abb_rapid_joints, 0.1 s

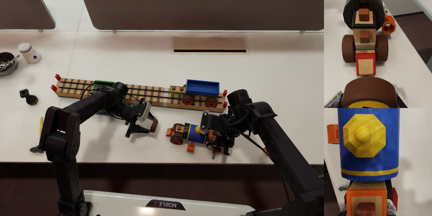R joints 17 91 74 -63 -14 -63, 290 -173 115, 5 27 -96, 99 -16 0, 31. L joints -13 117 78 -51 62 91, 325 74 67, -22 -86 -45, -97 23 4, 51. Camera 15 5 878, 43 4 -90, 8 -100 0
T_ROB_R: MoveAbsJ [17.3,90.6,73.6,-63.4,-14.2,-63.2], vmax, fine, tool0;
T_ROB_R: g_MoveTo 31.0;
T_ROB_L: MoveAbsJ [-12.6,117.0,77.8,-51.2,61.8,91.4], vmax, fine, tool0;
T_ROB_L: g_MoveTo 51.4;

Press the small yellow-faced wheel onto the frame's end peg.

T_ROB_R: g_MoveTo 0.0;
T_ROB_L: MoveAbsJ [-13.0,118.2,75.5,-44.3,70.7,79.6], vmax, fine, tool0;
T_ROB_L: g_MoveTo 10.7;
